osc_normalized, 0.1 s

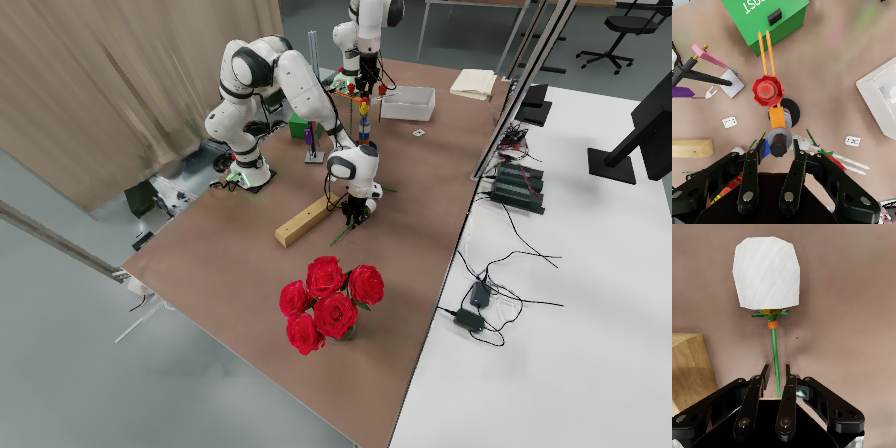R 574 -565 16, -6 -24 -97, 97 -23 0, 31. L 381 -55 313, 0 0 -100, 29 96 0, 48. Camera 871 -1132 882, -33 50 -80, 86 50 -5

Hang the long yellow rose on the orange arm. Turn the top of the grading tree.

[0.000, 0.000, 0.000, 0.000, 0.000, 0.000, 0.38, 0.000, 0.000, 0.000, 0.000, 0.000, 0.000, -0.01]
